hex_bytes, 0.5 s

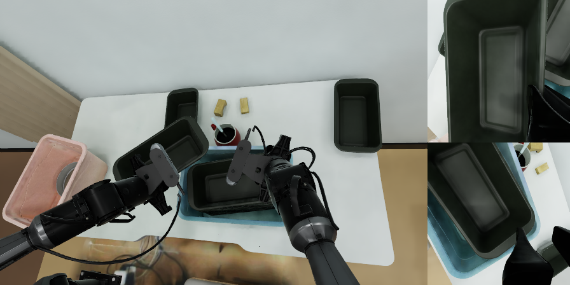R -31 609 185, -19 89 42, 42 -32 85, 38. L -273 584 163, 14 90 41, 47 31 -83, 7. Camera 880, -24 90 37, 97 26 0

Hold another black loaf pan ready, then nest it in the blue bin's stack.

74FA958A270A717AC59DA93196E82C787875940FFF
